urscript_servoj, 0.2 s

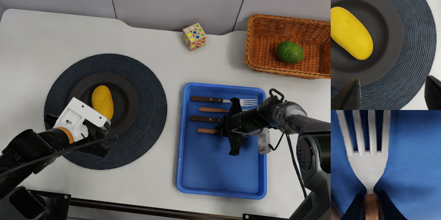R joints 7 112 -46 48 35 58, 275 -155 18, -3 44 -90, -100 -2 2, 10. L joints -37 54 -37 4 46 -12, 201 178 193, 45 -21 -87, -43 -90 0, 58. Camera 11 -20 956, 32 3 -95, 10 -99 0
servoj([0.1265, 1.9494, -0.8112, 0.8302, 0.6134, 1.0099]) # right
rq_move(229) # right
servoj([-0.6419, 0.9453, -0.6432, 0.0736, 0.7999, -0.2049]) # left
rq_move(106) # left

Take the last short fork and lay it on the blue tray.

servoj([0.1300, 1.9477, -0.8074, 0.8338, 0.5934, 1.0037]) # right
rq_move(255) # right
rq_move(101) # left
